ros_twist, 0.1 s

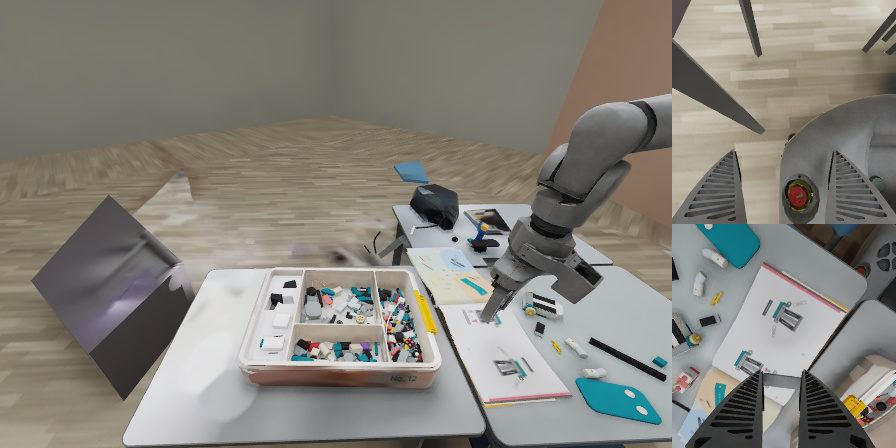R 468 -319 125, 16 0 -99, -58 81 -9, 49. L 204 265 -206, 35 0 -94, 0 -100 0, 119. Base. Camera 42 24 590, 86 1 -50, 2 -100 0

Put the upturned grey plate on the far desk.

right_twist: {linear: {x: 0.025, y: -0.150, z: 0.018}, angular: {x: 0.05, y: -0.10, z: -0.69}}
right_gripper: {position: 0.047}
left_twist: {linear: {x: 0.000, y: 0.000, z: 0.000}, angular: {x: 0.00, y: 0.00, z: 0.00}}
left_gripper: {position: 0.119}
cmd_vel: {linear: {x: 0.000, y: 0.000}, angular: {z: 0.00}}
